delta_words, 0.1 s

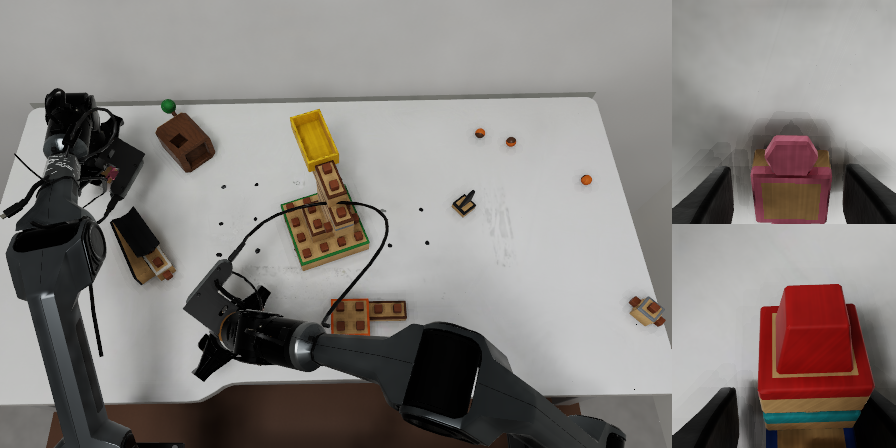R -201 826 216, -45 84 29, 56 1 83, 45. L -458 831 526, -22 97 14, -34 5 -94, 48. Camera 850, -1 90 44, 100 1 0

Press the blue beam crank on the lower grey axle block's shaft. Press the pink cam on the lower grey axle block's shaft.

R away 4 tipaway 1 close 45 L tipaway 0 close 45
